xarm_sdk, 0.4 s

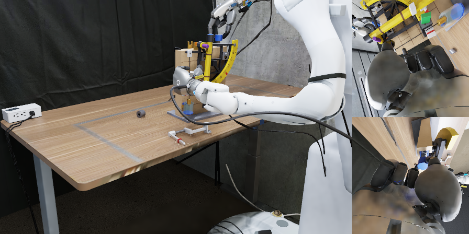R 510 -81 330, -1 -1 -100, -83 -55 1, 28, tips -80 -144 223, -78 -182 224, -38 -138 130, -17 -140 127, 0 -149 119. L 430 159 234, 36 -93 -3, 91 35 -23, 31, tips -56 150 219, -57 192 220, -22 149 125, -2 151 121, 15 158 110. Camera -520 1135 496, 69 -64 -32, -68 -73 0
right.set_servo_cartesian([510.4, -80.5, 330.2, 179.3, -0.2, -56.5])
right.set_gripper_position(253)
right.move_thumb(-80.5, -144.4, 222.9)
right.move_index(-78.3, -182.1, 224.3)
right.move_middle(-38.4, -137.5, 129.8)
right.move_ring(-16.9, -139.7, 127.3)
right.move_little(0.0, -149.0, 118.5)
left.set_servo_cartesian([429.7, 159.4, 234.5, -96.9, 76.8, -165.8])
left.set_gripper_position(273)
left.move_thumb(-56.2, 150.5, 218.8)
left.move_index(-56.9, 192.1, 220.3)
left.move_middle(-22.2, 148.7, 125.2)
left.move_ring(-1.8, 150.8, 121.5)
left.move_little(14.9, 158.3, 110.5)

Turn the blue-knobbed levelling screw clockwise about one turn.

right.set_servo_cartesian([507.6, -79.7, 331.2, 180.0, -0.2, -73.9])
right.set_gripper_position(171)
right.move_thumb(-81.0, -143.6, 223.1)
right.move_index(-78.2, -181.9, 224.3)
left.set_servo_cartesian([429.7, 159.4, 234.6, -97.0, 76.7, -165.9])
left.set_gripper_position(265)
left.move_little(14.9, 158.4, 110.4)
